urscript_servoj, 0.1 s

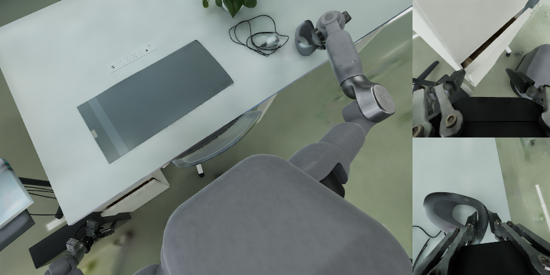R joints -40 18 19 54 126 -20 61, 415 -876 67, 18 -52 -83, -98 -5 -19, 26. L joints 67 -43 -26 -50 -15 -20 63, 330 459 -218, 42 -58 -70, -78 -63 5, 88. Camera 96 19 915, 26 -17 -95, -56 -83 0
servoj([-0.6962, 0.3136, 0.3261, 0.9357, 2.1953, -0.3479, 1.0689]) # right
rq_move(180) # right
servoj([1.1724, -0.7473, -0.4460, -0.8809, -0.2609, -0.3566, 1.0978]) # left
rq_move(0) # left

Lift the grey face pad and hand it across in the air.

servoj([-0.6931, 0.3143, 0.3254, 0.9318, 2.1929, -0.3498, 1.0675]) # right
rq_move(255) # right
servoj([1.2235, -0.7376, -0.4622, -0.9092, -0.2738, -0.3675, 1.0931]) # left
